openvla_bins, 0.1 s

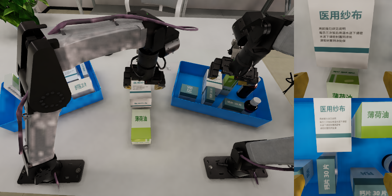R 302 -71 538, 9 32 94, 96 23 -17, 92. L -14 -43 543, -10 48 87, 99 1 11, 90. Camera 540, 1 -58 -82

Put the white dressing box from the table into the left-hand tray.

127 126 130 129 128 128 251 128 125 131 130 128 128 244
